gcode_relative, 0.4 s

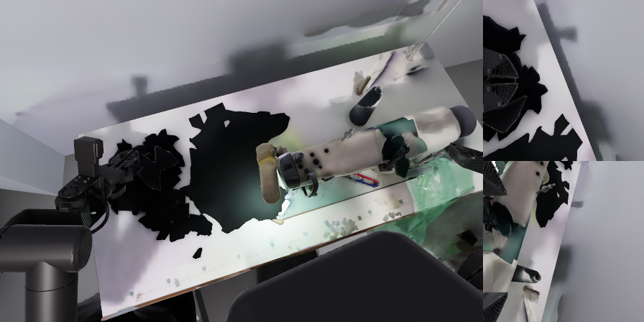R 261 -430 323, 73 33 -59, 39 -92 -4, 108. L 488 248 113, 65 -34 -68, -47 -88 0, 9. Camera 157 47 823, 31 -10 -95, -30 -95 0

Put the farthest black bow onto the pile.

T2 G91 G1 X9.4 Y19.2 Z-32.5 A0.0 B0.0 C0.0 S0.0
